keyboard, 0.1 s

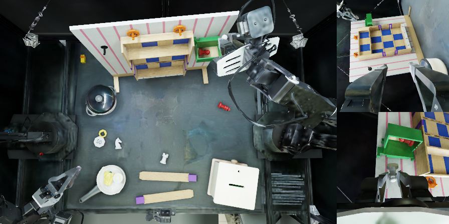R 156 486 237, -32 57 76, -93 -1 -38, 14. L -288 657 -119, 77 13 62, -12 99 -6, 30. Camera 855, 1 99 11, 100 -1 0

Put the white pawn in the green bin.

R> d1 s1 x14 L> x1
